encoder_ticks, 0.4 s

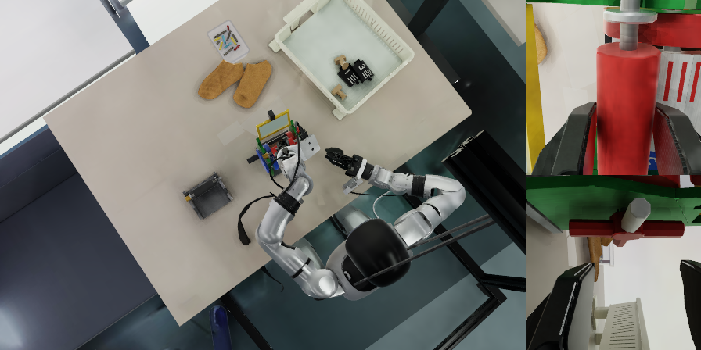R joints -5 -66 39 -28 -39 12 -22, 281 -102 89, 83 56 -2, 3 0 100, 39. L joints -102 33 -71 6 -7 64 -62, 371 8 150, 45 -17 -87, -88 6 -47, 26. Camera 188 191 1474, 11 -7 -99, -55 -84 0
1988,1299,2495,1730,1604,2186,1803,39,886,2418,1245,2113,1972,2772,1344,26

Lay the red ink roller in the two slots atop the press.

1988,1299,2495,1730,1604,2186,1803,40,876,2392,1210,2128,1983,2786,1337,16
